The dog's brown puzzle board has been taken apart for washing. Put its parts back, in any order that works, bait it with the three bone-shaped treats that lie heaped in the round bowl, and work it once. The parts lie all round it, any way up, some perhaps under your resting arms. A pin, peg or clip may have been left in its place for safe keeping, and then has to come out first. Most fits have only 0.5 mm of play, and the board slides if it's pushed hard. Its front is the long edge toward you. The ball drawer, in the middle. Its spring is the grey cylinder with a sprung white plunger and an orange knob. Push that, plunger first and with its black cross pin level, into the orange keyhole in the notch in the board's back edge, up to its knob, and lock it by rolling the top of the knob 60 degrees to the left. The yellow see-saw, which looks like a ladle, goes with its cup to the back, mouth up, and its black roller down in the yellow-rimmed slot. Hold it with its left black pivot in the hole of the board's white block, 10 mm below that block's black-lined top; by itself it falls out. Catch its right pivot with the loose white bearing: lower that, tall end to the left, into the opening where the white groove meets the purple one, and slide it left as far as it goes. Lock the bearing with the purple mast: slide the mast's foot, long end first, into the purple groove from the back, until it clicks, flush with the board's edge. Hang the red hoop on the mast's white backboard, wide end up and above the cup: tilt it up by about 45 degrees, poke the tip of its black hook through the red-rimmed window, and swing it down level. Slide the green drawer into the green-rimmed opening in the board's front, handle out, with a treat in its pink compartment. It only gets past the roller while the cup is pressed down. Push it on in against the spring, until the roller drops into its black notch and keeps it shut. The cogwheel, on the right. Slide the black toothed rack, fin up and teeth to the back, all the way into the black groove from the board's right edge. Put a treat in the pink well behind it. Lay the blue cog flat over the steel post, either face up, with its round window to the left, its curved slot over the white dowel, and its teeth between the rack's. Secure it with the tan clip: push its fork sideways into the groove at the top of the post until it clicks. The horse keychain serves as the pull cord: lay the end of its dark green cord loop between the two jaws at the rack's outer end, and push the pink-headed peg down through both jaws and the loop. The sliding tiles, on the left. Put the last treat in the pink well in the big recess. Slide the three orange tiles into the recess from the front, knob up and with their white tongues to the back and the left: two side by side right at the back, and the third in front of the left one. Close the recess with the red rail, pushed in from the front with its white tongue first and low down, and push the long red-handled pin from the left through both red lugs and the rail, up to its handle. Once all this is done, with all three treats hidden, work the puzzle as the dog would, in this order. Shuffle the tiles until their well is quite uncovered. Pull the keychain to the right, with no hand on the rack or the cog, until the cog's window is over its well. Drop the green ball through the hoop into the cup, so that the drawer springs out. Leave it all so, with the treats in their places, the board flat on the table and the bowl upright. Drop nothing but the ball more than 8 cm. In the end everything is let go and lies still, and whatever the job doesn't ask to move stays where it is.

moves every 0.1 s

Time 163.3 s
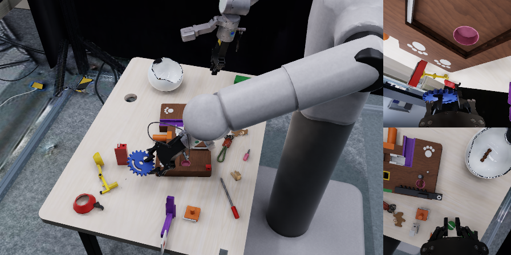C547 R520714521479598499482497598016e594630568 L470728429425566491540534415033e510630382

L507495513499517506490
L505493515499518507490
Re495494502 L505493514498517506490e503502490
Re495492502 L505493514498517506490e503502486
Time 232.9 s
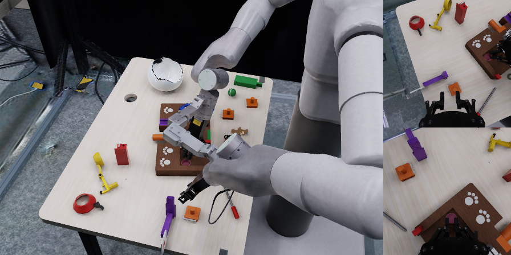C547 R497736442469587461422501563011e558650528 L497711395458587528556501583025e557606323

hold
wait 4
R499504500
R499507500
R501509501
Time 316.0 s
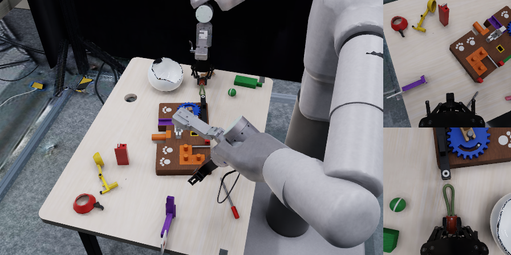C547 R511742539498593463400501510021e577635560 L504713412461587530556496583000e552618325

L513503526503501498500
L514505525502501498500
L514507529502500498500
L519508537503501497500
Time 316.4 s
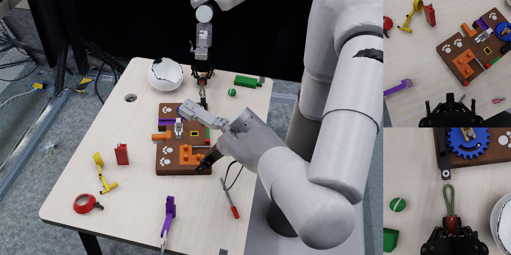C547 R511742539498593463400501510021e577635560 L509715422463587533556493582000e548627329

L513505525502501497500
L512508524502501497500e498525512
L512511527e498532516
L517512534502500498500
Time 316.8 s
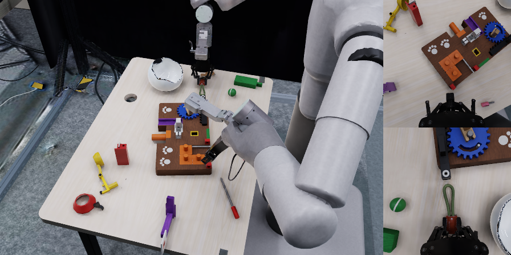C547 R511742539498593463400501510021e577635560 L514718433465587535557490582000e546637335

L513508524502500498500
L512509523502500498500
L512513526502500498500
L516516533502501497500
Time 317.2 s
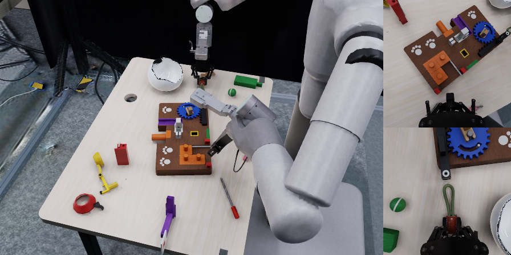C547 R511742539498593463400501510021e577635560 L518722443468587537556486582000e545646342

L511511521
L511511522502500499500
L512515526502500499500
L517517530502500497500
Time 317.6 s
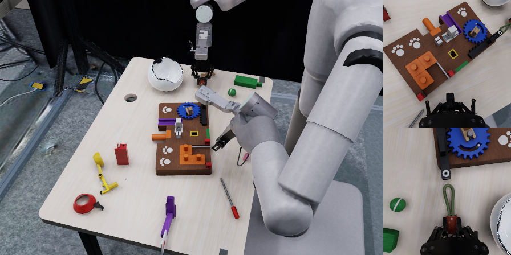C547 R511742539498593463400501510021e577635560 L523727453469587539556483581000e545654349

L511511521e506519517
L509510517e507515514
L508510515501500499500
L508509515
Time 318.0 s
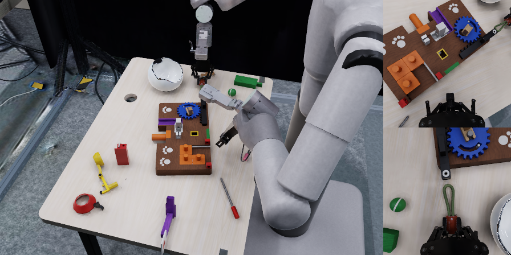C547 R511742539498593463400501510021e577635560 L526731460470587540556482581000e546660355

L507508512
L506506510501500499500
L505505508
L504504507
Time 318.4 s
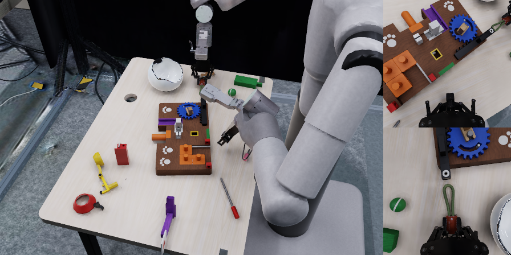C547 R511742539498593463400501510021e577635560 L527733463471587541556480581000e547662358

L504504506
L504504505
L504504505500500499500
L504504506
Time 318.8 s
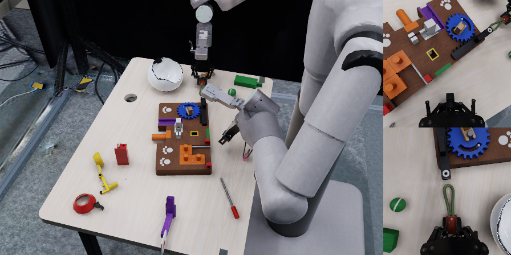C547 R511742539498593463400501510021e577635560 L528734465471587541556480581000e547663360

L503502504
L502501501
hold
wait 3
R500500497
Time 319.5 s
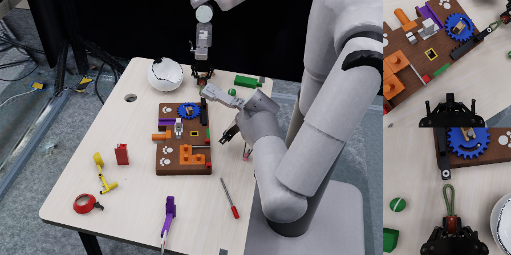C547 R511742539498593463400501510021e577635560 L529735466472587541555480581000e547664361

R500499494
R500499493
R500500494499500500490
R501500495
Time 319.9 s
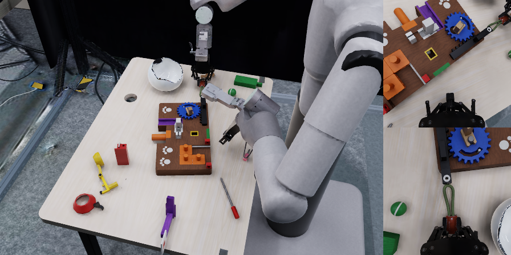C547 R512742536498593463400502509021e578635560 L529735466472587541555480581000e547664361

R500500493
R499499493
R500499494
R500499494
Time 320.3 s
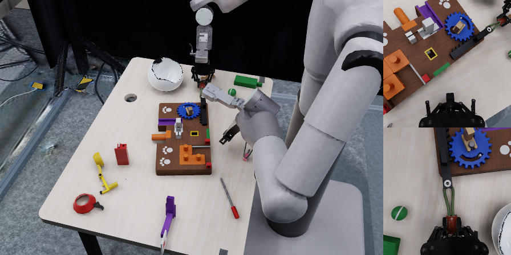C547 R512742534498593462400502509021e578635560 L529735466472587541555480581000e547664361

R500500496
R500500497
R500500496
R500499495
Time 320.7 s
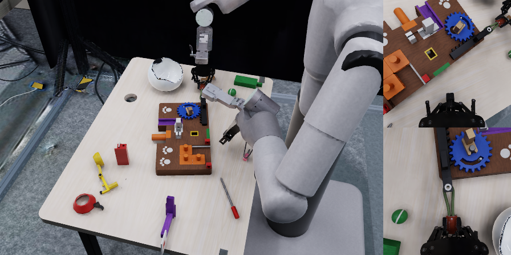C547 R512742532498592462400502509021e578635560 L529735466472587541555480581000e547664361

R500500496
R500500498
hold
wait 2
R500500500499500500490
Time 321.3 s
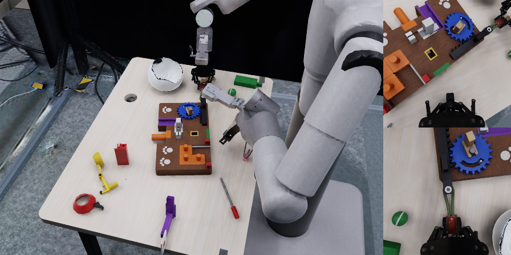C547 R512742531498592462400502509021e578635560 L529735466472587541555480581000e547664361

R500501500
R500502501498501500490
hold
hold
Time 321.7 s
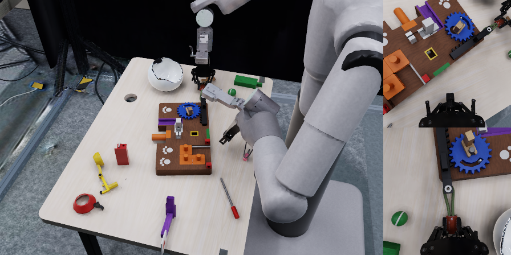C547 R512742531498592460401502510021e578635560 L529735466472587541555480581000e547664361

hold
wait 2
R500500499500500500514
R500500499500500500514
R500500499500500500512
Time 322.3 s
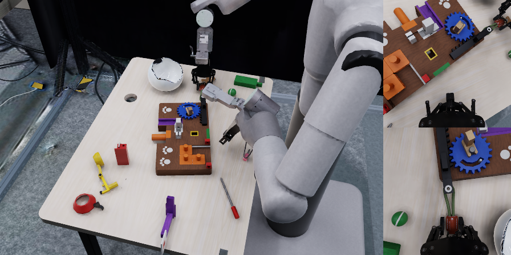C547 R512742531498592460401502510032e578636560 L529735466472587541555480581000e547664361

hold
hold
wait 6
R500486506 L502499497501494495514
R500472511 L505498495501488490507
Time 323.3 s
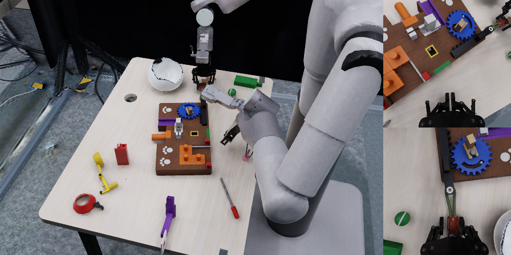C547 R512739531499592460400503509033e579634561 L530735465474588540550477584006e548664361

R498477512 L501497496500491494500
R502480509500508501500 L502497497501491494500
R509478507499515501500 L504497495501486490500
R513479508499519501500 L504497494501484488506
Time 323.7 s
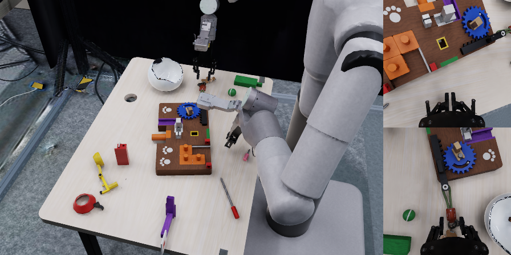C547 R513730534491591460403501524033e586629566 L532734462479591536531471590006e551665360

R516485507499519501500 L504496495502484488506
R517487504499518501500 L504496494501484489508
R517488505499519501500 L504497493501485489505
R516488505499519500500 L504497495502485488507
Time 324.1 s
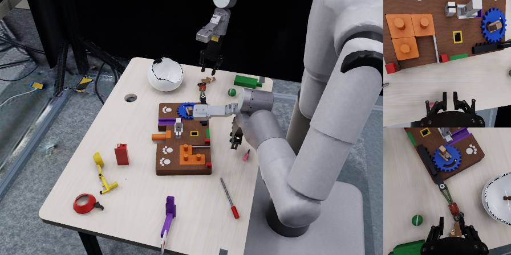C547 R517724535478590463413499549033e599624571 L534733460488593534505466594015e554667360

R517489505499519500500 L504498493501484488505
R516489504499518501500 L504498492500484489506
R517490504499518500500 L505498493501484489500
R517490504499519500500e526489502 L504499494501484489506
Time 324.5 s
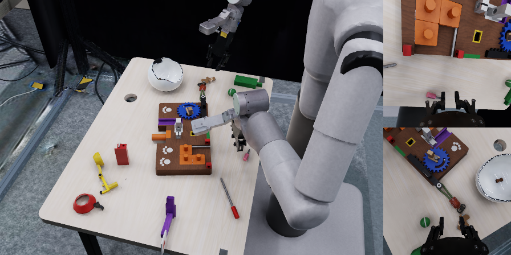C547 R521719536467589469430499571033e608618573 L536733457496594533478467592021e558667358

R516491504500519500500e525489501 L504500493501484488505
R519494503499518500500 L504500493501484488506e500497494
R519494502499518500500 L504501492501484488500e499496493
R517493504499519500500 L502501492500485489500
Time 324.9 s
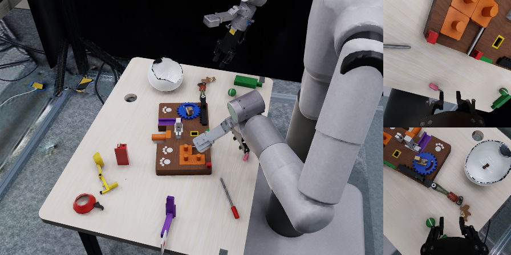C547 R526716537458588478452499588033e616613573 L539733455505594535453472583028e560667356

R516493503499518500500 L502501492500485489500
R515493503499518501500 L504502492501485489500
R515493502499518501500 L505502492501484488500
R516494502499518500500 L504503491500484488500
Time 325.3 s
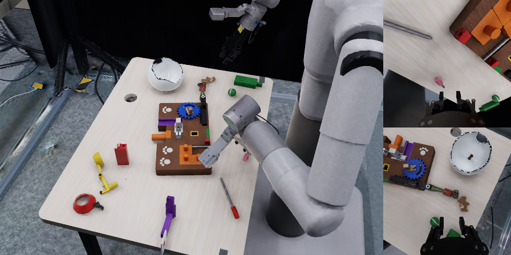C547 R531713538452587489478500597033e620608573 L541733452513592538432481570028e564667355

R515495502499516500500 L503503493500486490500
R511497501500511500500 L502502495500490493500
R507500501500504499500 L503502496501491493500
R503501500 L502502495501490492500
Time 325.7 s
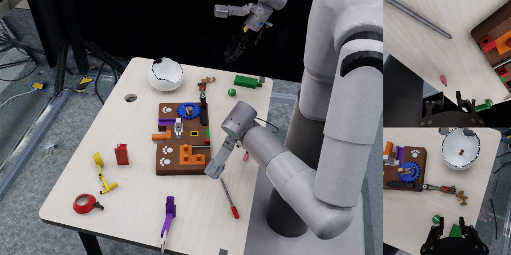C547 R534711538450587495490500599033e622606573 L542734450517590541421488560028e567667354

R502501502 L502503494500490493500e521506505
R501500502 L501502495500490494500e524507507
R501500502 L504501497501490492500
R501500502 L504502496500491492500
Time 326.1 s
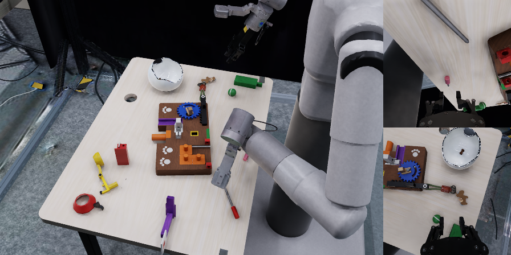C547 R534711538451587494490501599033e622606573 L543734448521587544413496549028e574668355

R501500502 L502502496500493494500
R501500502 L501501499500496497500e513504506
Le511504506
hold
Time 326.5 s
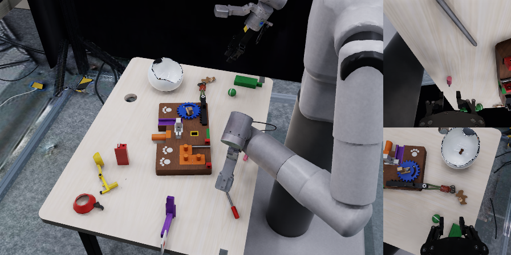C547 R534711538451587495490500599033e622606573 L544735448522586545410501543028e578670357

hold
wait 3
L502508502
L503515505
L504516506499500500500
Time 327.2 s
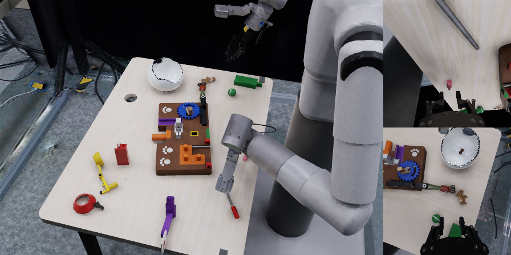C547 R534711538451587495490500599033e622606573 L544738448522587545410501543028e579670358

L503513506e509506512
L501507504e510505510
L503505504
L501506502
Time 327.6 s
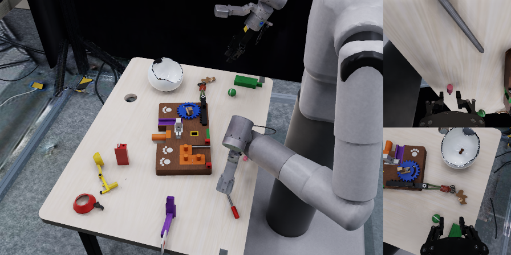C547 R534711538451587495490500599033e622606573 L545741450522587544410501543028e581672361

L501507503
L501506503
L501504503
L500504503e506502506
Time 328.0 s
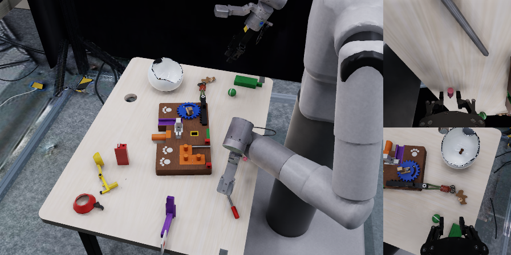C547 R534711538451587495490500599033e622606573 L545744451522587544410501543028e582672363

L500505503e506503507
L501503502500499500473
L500502500500499501473
L500500500500500501483
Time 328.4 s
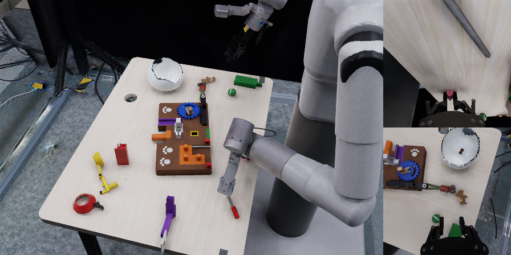C547 R534711538451587495490500599033e622606573 L546745451521587544410500543012e583673364

L500500500500500500489
L500500500500500500489
L500500500500500500489
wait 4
L499487502500501501490
L498475503500503502490
L493476510502508508490
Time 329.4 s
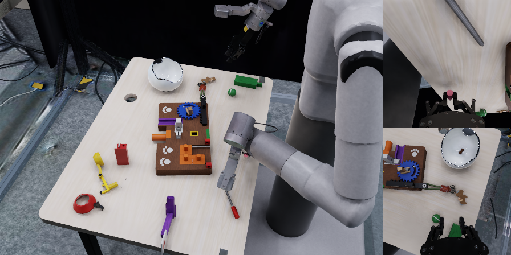C547 R534711538451587495490500599033e622606573 L545740452521588543411498546012e582673363

L490485514503512513490
L491490516504514514490
L492490516503514514490
L491491516503514514490
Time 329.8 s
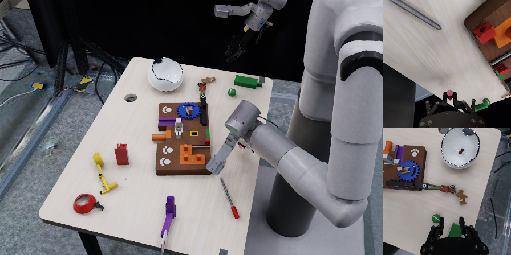C547 R534711538451587495490500599033e622606573 L542736457513589544421482559012e579673363

L491490518504514513490e478498496
L491491516503514513490e476497496
L490492515503514514490
L491492516503514514490
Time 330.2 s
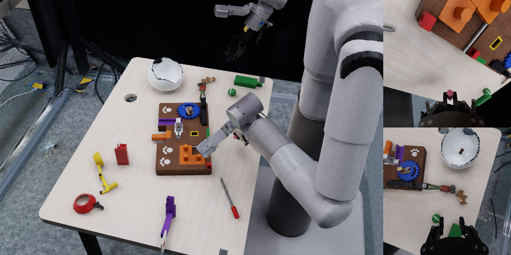C547 R534711538451587495490500599033e622606573 L538733464504588547442464573012e570672363

L491492516503514514490
L491492517503514514490
L491492516503514514490e481497500
L492493516503514513490e481497500
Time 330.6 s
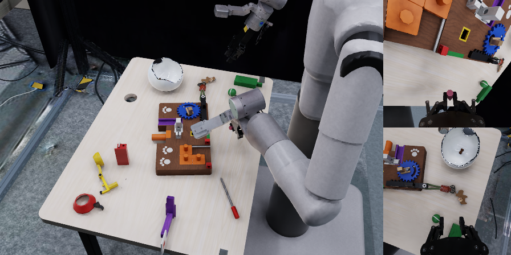C547 R534711538451587495490500599033e622606573 L535730471497586551466451580012e565671363

L490494515503514514490
L491495516503514514490
L492495515503513513490
L491495515503513513490
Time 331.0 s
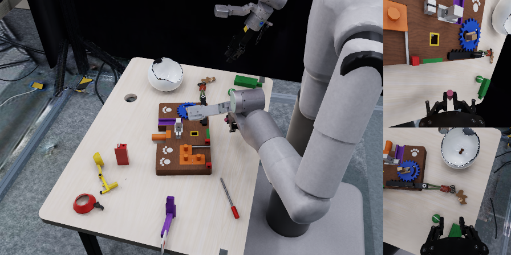C547 R534711538451587495490500599033e622606573 L531728477490582556492443582012e559671364

L491495515503514514490
L491496515502514514490
L492497515502514513490
L491497516503514513490
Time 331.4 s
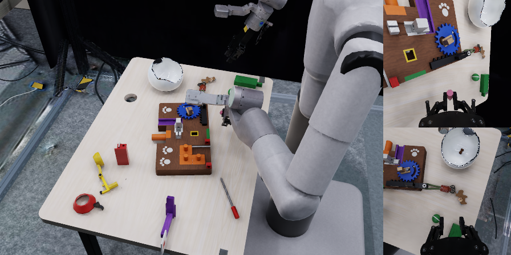C547 R534711538451587495490500599033e622606573 L528726483487578561519441579012e554669366

L491497516503513513490
L491497516503513513490
L492497516503514513490
L492498516502514514490
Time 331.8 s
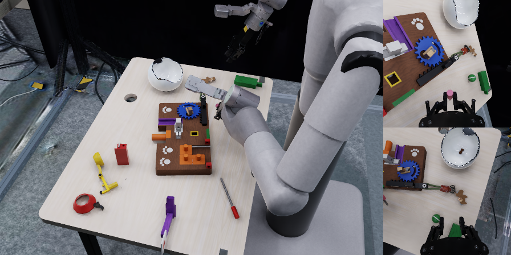C547 R534711538451587495490500599033e622606573 L524725490485572567545444570012e549668368

L492498516502514514490e490498508
L492498516503514513490e490498508
L492499516503513513490
L491500515503513513490
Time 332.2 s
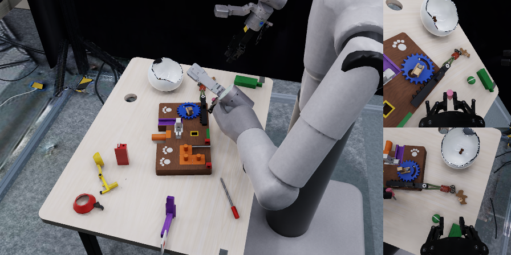C547 R534711538451587495490500599033e622606573 L521725496485566573568453556012e544667371

L492499516503514513490
L490500515502513514490
L491500516503513514490
L492500516503514513490
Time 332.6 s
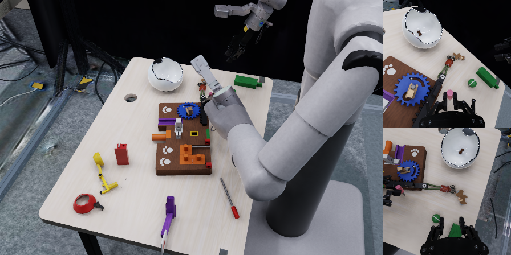C547 R534711538451587495490500599033e622606573 L518725502488560579585465540012e538664375

L491501516502514513490
L490500516503513514490
L491500516503513514490
L495501509501508508490
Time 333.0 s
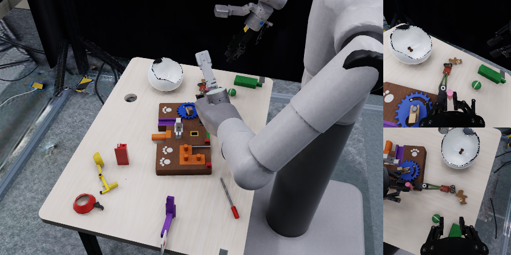C547 R534711538451587495490500599033e622606573 L515725508492555583595480522012e532661380

L495501509501507507490
L496501510502509508490
L495500510502508508490
L496500506501505505490
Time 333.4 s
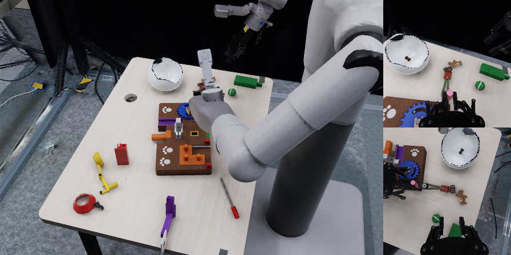C547 R534711538451587495490500599033e622606573 L513725511495553585599490512012e530660383

L498500505500504504490
L497500506501505505490
L498499507502505505490
L497500506501505505490
